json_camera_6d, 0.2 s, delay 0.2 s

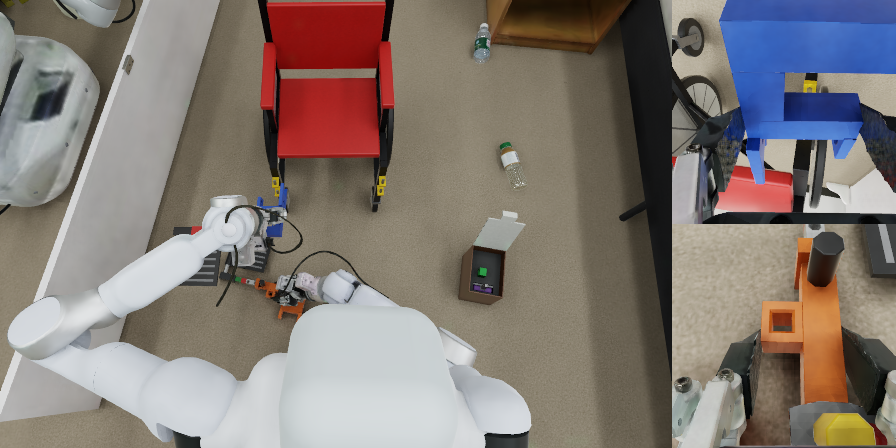R -198 214 1431, -72 13 68, 20 -90 38, 46. L -168 -29 1151, 14 -12 98, -99 4 15, 68. Camera 1440, 0 -35 -94
{"right": {"position": [-0.198, 0.214, 1.431], "rotation": [-0.666, -0.415, -0.619, 0.204, -0.900, 0.385], "gripper": 0.046}, "left": {"position": [-0.168, -0.029, 1.151], "rotation": [0.053, 0.992, 0.113, -0.989, 0.037, 0.145], "gripper": 0.068}}

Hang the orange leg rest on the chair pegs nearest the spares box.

{"right": {"position": [-0.198, 0.200, 1.397], "rotation": [-0.659, -0.413, -0.628, 0.201, -0.902, 0.382], "gripper": 0.000}, "left": {"position": [-0.168, -0.030, 1.151], "rotation": [0.053, 0.992, 0.112, -0.989, 0.036, 0.146], "gripper": 0.027}}
